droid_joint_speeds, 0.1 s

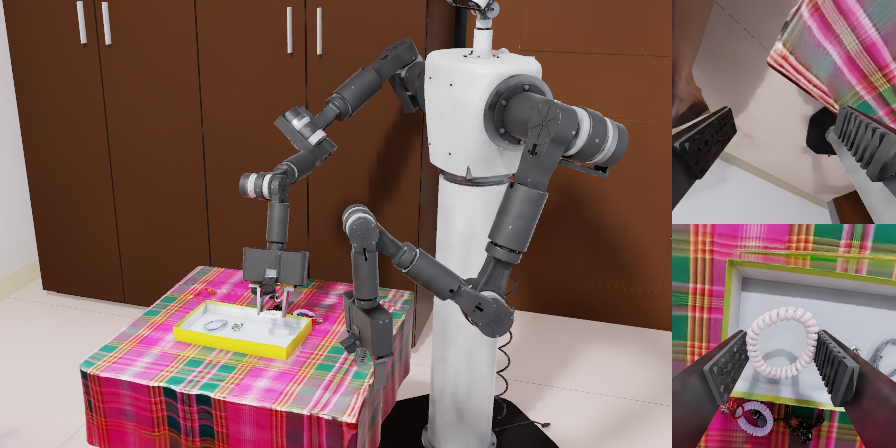R joints -30 108 33 -38 43 73 -11, 572 106 76, 17 26 -95, 85 -53 0, 50. L joints -110 -90 102 -108 -4 131 -16, 469 445 90, -5 3 -100, 4 -100 -3, 80. Camera 989 1678 878, -32 -88 -34, -94 34 0

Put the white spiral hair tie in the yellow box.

[-0.04, 0.04, 0.02, 0.14, -0.02, -0.10, -0.07, 0.44, 0.00, 0.00, 0.00, 0.00, 0.00, 0.00, 0.00, 0.00]
